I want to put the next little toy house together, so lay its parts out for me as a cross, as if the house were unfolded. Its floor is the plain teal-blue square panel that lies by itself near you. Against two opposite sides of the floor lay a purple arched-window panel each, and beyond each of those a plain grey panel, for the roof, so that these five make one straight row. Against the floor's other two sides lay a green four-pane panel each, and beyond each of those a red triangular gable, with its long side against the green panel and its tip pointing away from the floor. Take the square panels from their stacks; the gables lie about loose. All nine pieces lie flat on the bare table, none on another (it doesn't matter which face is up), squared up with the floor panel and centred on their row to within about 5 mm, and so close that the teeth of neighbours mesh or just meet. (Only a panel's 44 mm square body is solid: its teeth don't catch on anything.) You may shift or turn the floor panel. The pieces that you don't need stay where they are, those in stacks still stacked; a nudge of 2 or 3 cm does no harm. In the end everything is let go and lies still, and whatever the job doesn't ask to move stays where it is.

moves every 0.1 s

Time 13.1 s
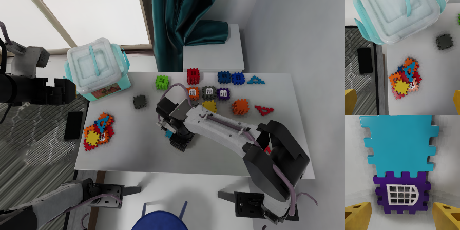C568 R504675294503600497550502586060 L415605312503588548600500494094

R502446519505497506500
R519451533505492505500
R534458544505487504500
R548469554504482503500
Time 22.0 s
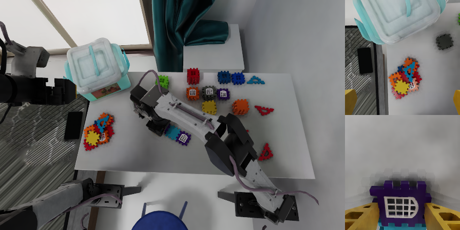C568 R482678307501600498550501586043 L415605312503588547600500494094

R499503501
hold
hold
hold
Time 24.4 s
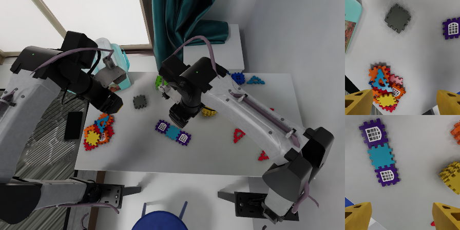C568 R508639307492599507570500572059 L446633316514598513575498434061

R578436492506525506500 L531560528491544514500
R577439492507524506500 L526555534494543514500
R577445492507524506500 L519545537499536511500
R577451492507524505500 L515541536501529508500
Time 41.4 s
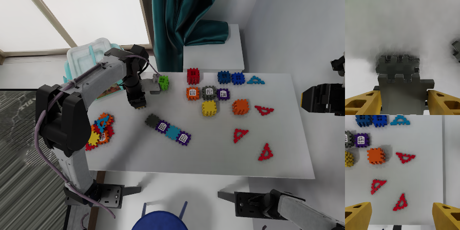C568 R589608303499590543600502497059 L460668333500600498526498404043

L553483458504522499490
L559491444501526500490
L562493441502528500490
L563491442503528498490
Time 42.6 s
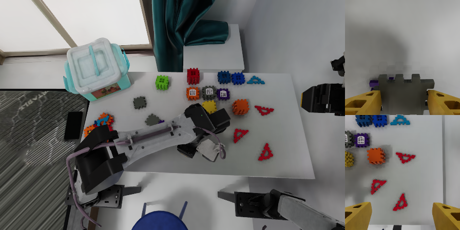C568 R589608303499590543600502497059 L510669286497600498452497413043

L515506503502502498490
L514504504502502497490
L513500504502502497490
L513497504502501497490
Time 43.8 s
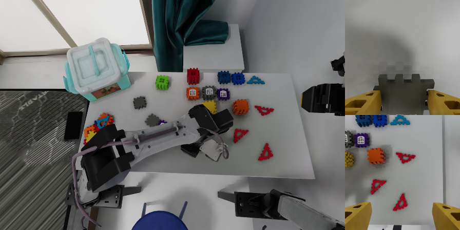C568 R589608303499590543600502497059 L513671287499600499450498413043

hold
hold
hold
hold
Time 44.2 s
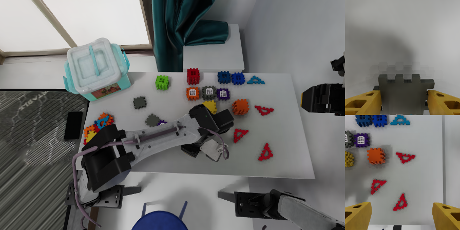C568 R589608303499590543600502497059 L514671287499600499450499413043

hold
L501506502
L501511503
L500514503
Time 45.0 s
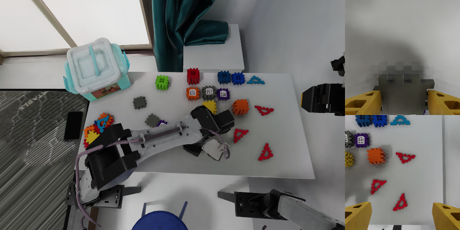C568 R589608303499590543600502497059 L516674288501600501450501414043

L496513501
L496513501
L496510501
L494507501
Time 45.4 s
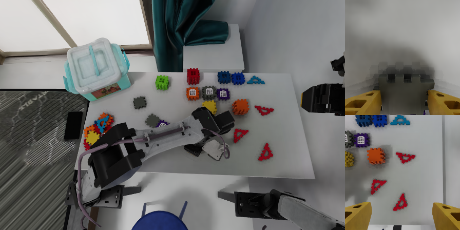C568 R589608303499590543600502497059 L517677288500600500450500414043

L494505500
L495504500
L495504500
L494504500
L495504500
L495504499
L495504499
L495504499
L496503499
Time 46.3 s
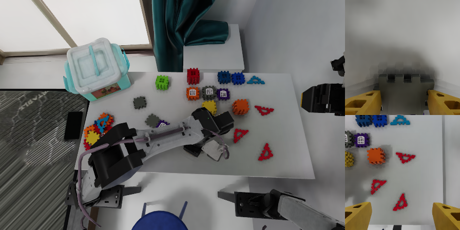C568 R589608303499590543600502497059 L516678288499600500449500414043

L498501500
hold
hold
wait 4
R499506499499501500500 L500500500500500499519
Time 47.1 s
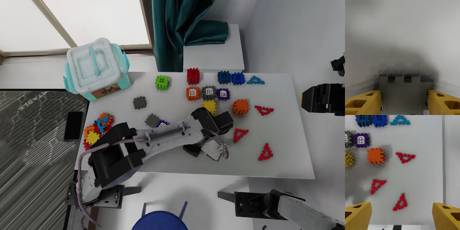C568 R589608303499590543600502497059 L516678288499600500450499414045

R499511497498502500500 L500500500500500500519
R498526488494507500500 L504488501501500497513
R497535479492512501500 L508475503502500495500
R494545468488517502500 L508465503502500495500
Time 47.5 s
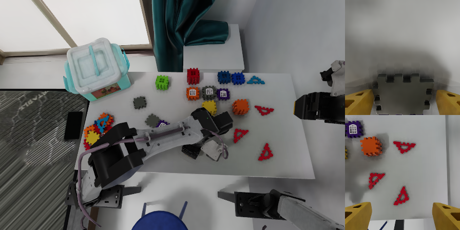C568 R588618299501594534599503490059 L515678288498600499450498414060

R493550462486522502500 L509454504503500494500
R493558460485525503500 L506443506503497492500
R494563460485527503500 L499436507503494491500
R494565463485527505500 L483429510502484490500
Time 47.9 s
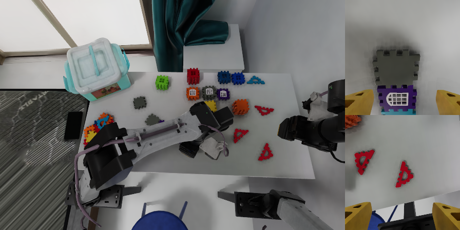C568 R586635287503599516595502470059 L512670288496600498451496413060

R494566466486526505500 L470426512501475488500
R495563475489521505500 L454424513500465486500
R497560481492517504500 L441428510498460487500
R498552492496511503500 L436429509497457486500
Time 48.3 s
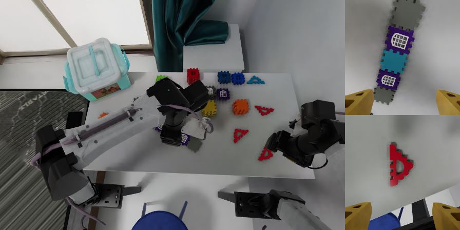C568 R585659278500600502586501449059 L494646295506600500484501401060

R499548497497507502500 L437429508498456485500
R498536499497504502500 L438431508500456485500
R498526498497502502500 L439433507502456485500
R498514498 L439437508503456485500
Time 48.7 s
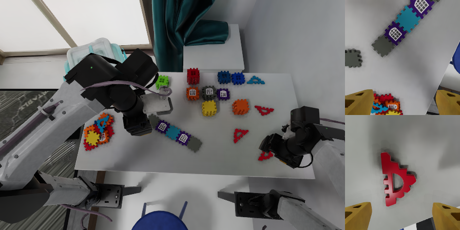C568 R585670279500600500584500446059 L470626299514599505531501405060

R498508497 L440437511506456485500
R498504497 L441441513509457485500
R498504498 L440446513511458486500
R498504498 L439458511512458487500
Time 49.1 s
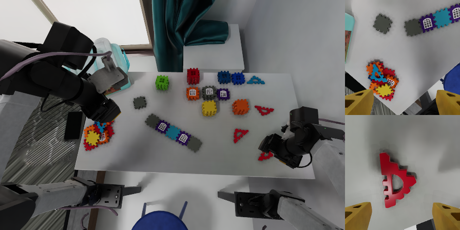C568 R585671279500600500584500446059 L451613304518597518568501427060

R499504498 L438466511512458489500
R499503498 L439476510513459490500
R499502499 L440483511513460492500
L449490506510466493500
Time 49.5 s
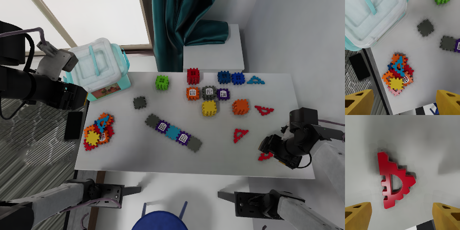C568 R585672278499600499584500446059 L425606310510591540596503471060

L458494504508471494500
L474495502506481496500
L487494499505488497500
L496493497504494498500
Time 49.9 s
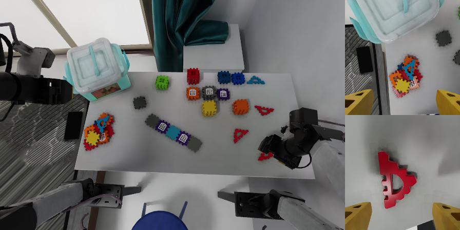C568 R585672278499600499584501446059 L416607312504590544600501490060

L499492496504496499500
L501492496504497499500
L501492496504498499500
L501492496504498499500
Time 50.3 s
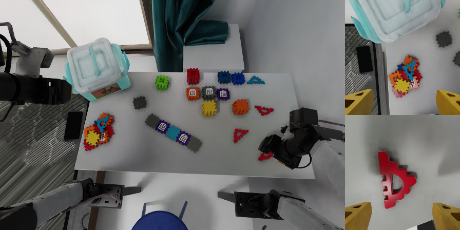C568 R585672278499600499584501446059 L415607312504589544600500491060

L501492497504498499500
L501494497503498499500
L501496498
hold
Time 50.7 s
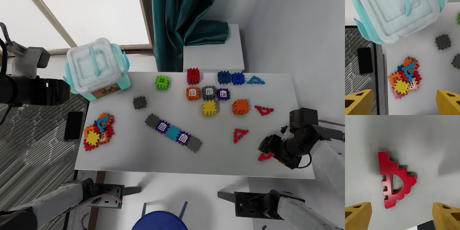C568 R585672278499600499584501446059 L415605311503588547600500493060

hold
hold
R499505502
R499510504
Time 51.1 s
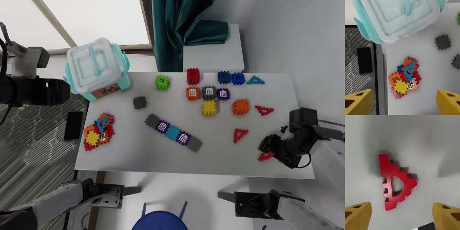C568 R585673279499600500584501445059 L415605311503588547600500494060

R499512504
R499508502
R499506502
R499506502
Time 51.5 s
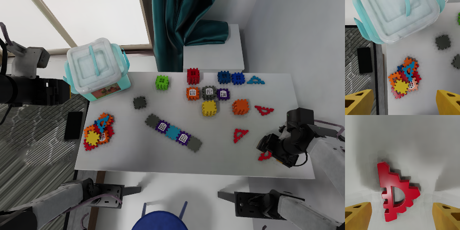C568 R585676280499600500583501445059 L415605311503588547600500494060

R499508501
R499508501
R499508501
R499505501
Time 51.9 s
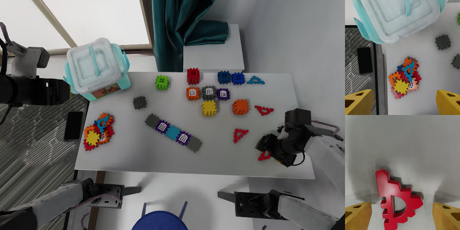C568 R585679280499600500583501445059 L415605311503588547600500494060

R498502500
hold
hold
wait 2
R499500500500500500463
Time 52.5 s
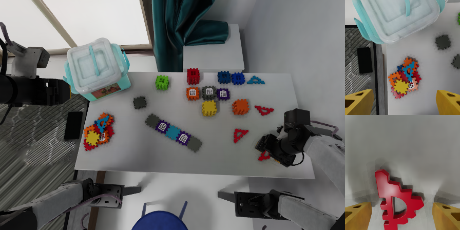C568 R585679280499600499583501445049 L415605311503588547600500494060

R500500500500500500463
R501500500500500500483
R501500500500500500487
R501491505503500499487
R502482510505500498487
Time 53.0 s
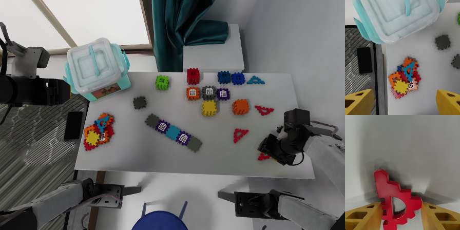C568 R585679280499600499583501445037 L416605311503588548600500494060

R502472510505500498490
R503464511506500498490
R498460515506497498490
R491460515505493499490
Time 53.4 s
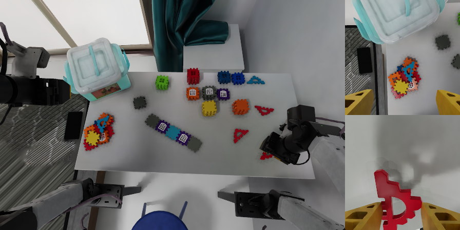C568 R584671280499600499585501447037 L416605311503588548600500494060

R474464522504483499490
R460467527503475499490
R446476533502466499490
R438486534501462499490
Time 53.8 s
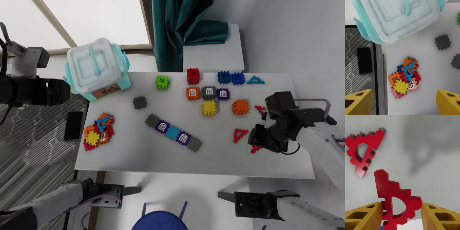C568 R568663288499600499597501475037 L416605311503588548600500494060

R434491535501458499490
R433492536502456500490
R432492538502454500490
R430492539502453500490
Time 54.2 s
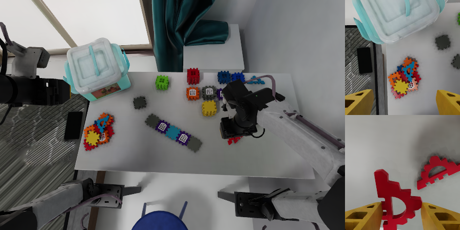C568 R544663298500600497597501522037 L416605311503588548600500494060

R428492541502451500490
R427493542503450501490
R430496542503452501490
R433499540502454501490
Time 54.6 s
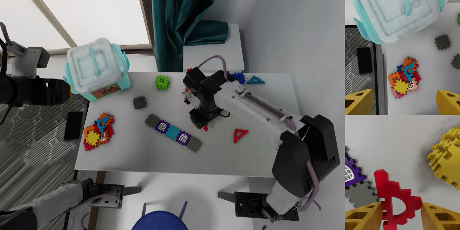C568 R519663310500600498576501566037 L416605311503588548600500494060

R448505533502463500490
R461510528502471501490
R479512519502481500490
R488513515502489500490
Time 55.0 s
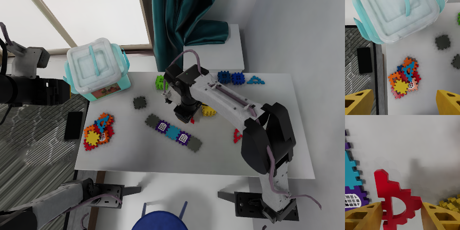C568 R508669317501600497556502583037 L416605311503588548600500494060

R493510510501493500490
R493506511502495501490
R494501510503496501490
R494497509503497502490
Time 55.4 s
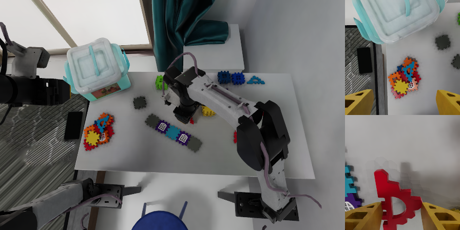C568 R507672317502600496553502585037 L416605311503588548600500494060

R495496508503498501490
R496496508502498501490
R496496508502498501490
R496496508503498501490
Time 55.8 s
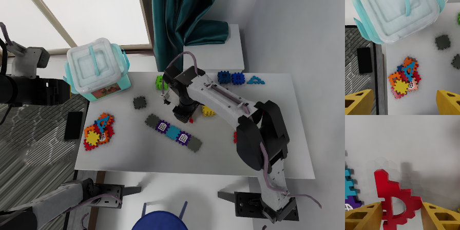C568 R506672318501600497553502585037 L416605311503588548600500494060

R498497505
R499499503
R499499503
R499499502
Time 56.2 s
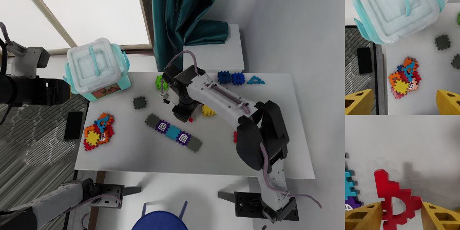C568 R506671319500600498552501585037 L416605311503588548600500494060

hold
hold
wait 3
R500507502
R499511505
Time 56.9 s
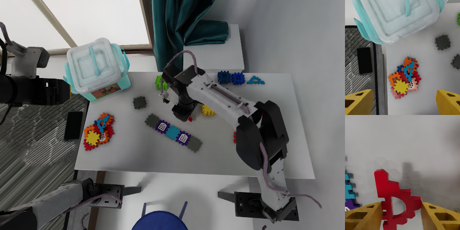C568 R505672320500600499552500586037 L416605311503588548600500494060

R500514505499499500490
R502510503
R501507503
R501505503
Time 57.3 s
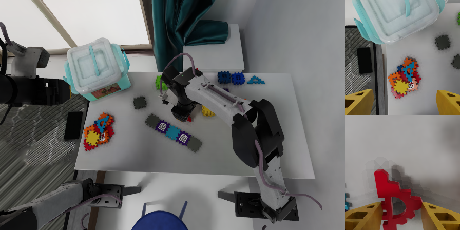C568 R505676321500600499550501586037 L416605311503588548600500494060

R501508503
R501509503
R501509503
R502507503
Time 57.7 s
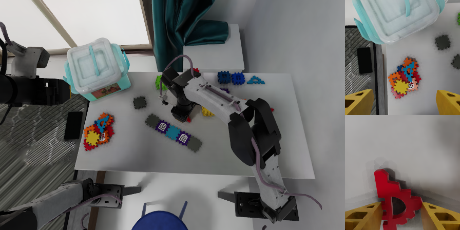C568 R504679321501600499550501586037 L416605311503588548600500494060

R502503503
R502500502
R502500502
R502500502
R502500502
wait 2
R501500502
hold
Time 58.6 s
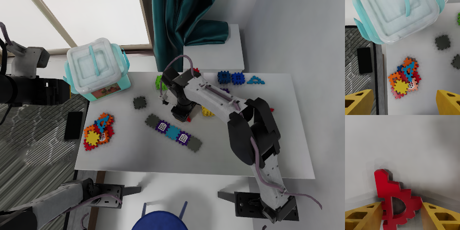C568 R504679322500600499550501586037 L416605311503588548600500494060

hold
hold
hold
R500500499499500499520
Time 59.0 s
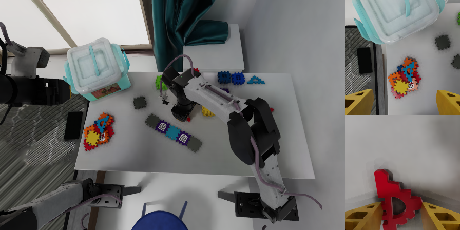C568 R504679322500600499550501586039 L416605311503588548600500494060

R500500499500500499520
R501500498499500499514
R502500497
R501500498
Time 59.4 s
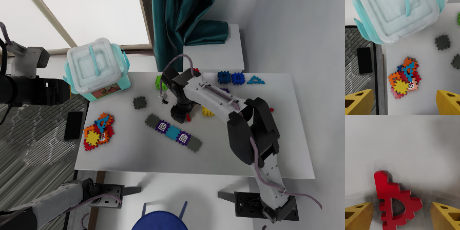C568 R504679323500600499550501586056 L416605311503588548600500494060

hold
R498488503502500502500
R495476506504500503500
R496467506504500503500
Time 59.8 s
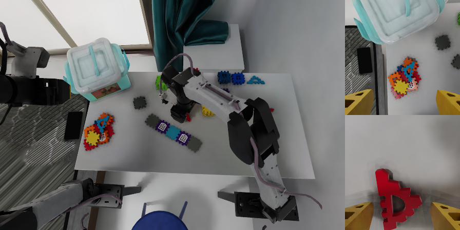C568 R504678323500600499550501586056 L416605311503588548600500494060

R496461505504500503500
R503459502503499503500
R509458501503499502500
R529459500503497502500
